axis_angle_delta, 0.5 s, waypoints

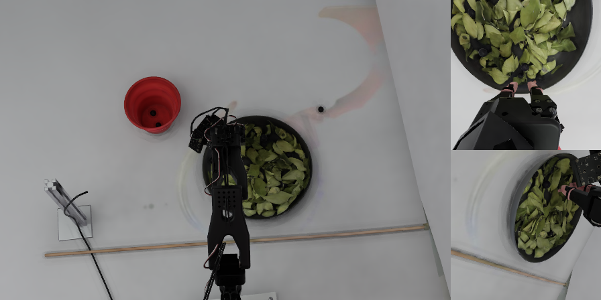R 312 -28 73, 17 -3 -98, -66 74 -14, 16. Camera -146 27 1358, 33 -4 -94, -12 -99 0

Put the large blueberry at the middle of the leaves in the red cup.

position: -0.2 -1.2 -4.6; rotation: -0.93 -0.36 0.06 0.8; gripper: 1.7
